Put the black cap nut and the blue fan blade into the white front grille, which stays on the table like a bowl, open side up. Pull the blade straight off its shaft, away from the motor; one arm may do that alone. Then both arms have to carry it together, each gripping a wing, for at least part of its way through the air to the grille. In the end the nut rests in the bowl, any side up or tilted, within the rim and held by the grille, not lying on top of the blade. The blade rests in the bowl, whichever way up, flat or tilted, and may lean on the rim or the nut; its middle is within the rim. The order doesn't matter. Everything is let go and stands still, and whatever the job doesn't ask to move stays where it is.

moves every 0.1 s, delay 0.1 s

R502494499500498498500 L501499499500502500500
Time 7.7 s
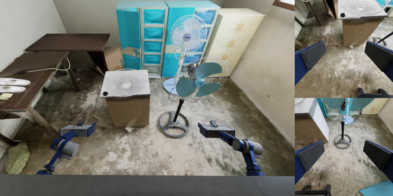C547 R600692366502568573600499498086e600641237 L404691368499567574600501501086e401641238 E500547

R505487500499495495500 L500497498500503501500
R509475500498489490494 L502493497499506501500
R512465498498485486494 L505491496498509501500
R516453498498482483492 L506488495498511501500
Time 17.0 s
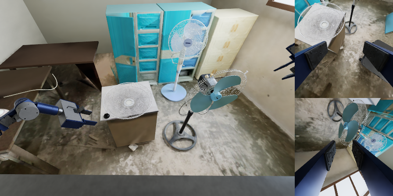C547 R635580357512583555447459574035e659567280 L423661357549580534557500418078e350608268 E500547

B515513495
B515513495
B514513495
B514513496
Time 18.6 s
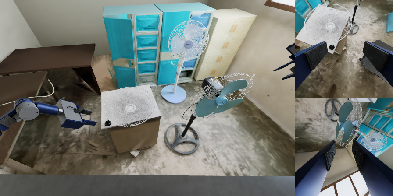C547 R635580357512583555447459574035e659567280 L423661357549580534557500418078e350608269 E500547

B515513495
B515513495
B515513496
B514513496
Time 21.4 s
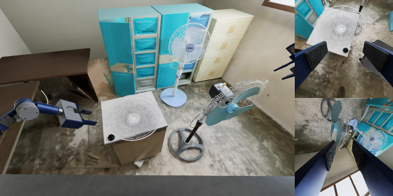C547 R635580357512583555447459574035e659567280 L423661357549580534557500418078e350608268 E500547

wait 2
R500507500e499507501 L500507500e500507501
R500514500e499514501 L500514500e500514501
R500518500e500516501 L501517500e499519502
R500519500e500518501 L500519500e498520502
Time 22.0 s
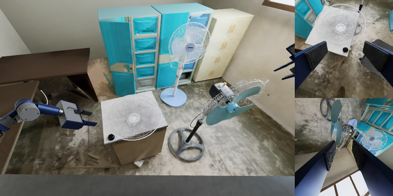C547 R635581357512582555447459574035e659568280 L423662357549580534556500417078e351608268 E500547

R500518500e499518501 L500518500e499519501
R500518500e500516501 L500517500e498519502
R500518500e500517501 L500518500e498521502
R500517500e500517501 L500519500e499520501
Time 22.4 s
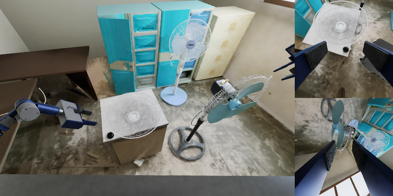C547 R635581357512583555447459574035e659568280 L423662357549580534557500418078e351608268 E500547

R500518500e500517501 L501517500e498520502
R500519500e500518501 L500518501e497521502
R500518500e500517501 L499518501e498519501
R500518500e500516501 L500517500e497520502
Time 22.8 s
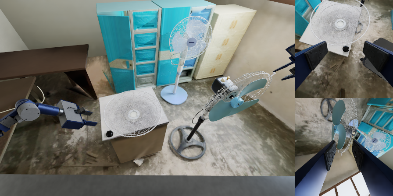C547 R635581357512582555447458574035e659569280 L423663357549580534556500417078e351609268 E500547

R500518500e500518501 L500519500e497521502
R500518500e500517501 L500519500e498520501
R500518500e500516501 L500518499e497520502
R500518500e500518501 L500518500e497522502
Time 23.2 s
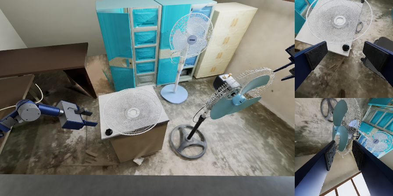C547 R635582357512583555447459574035e659569280 L423663357549580534556500417078e351609268 E500547

R501517500e500517501 L500518500e498521502
R500518500e500518501 L500518500e499519501
R500518500e500517501 L501517500e498519502
R500512500e500511501 L500513500e497515502
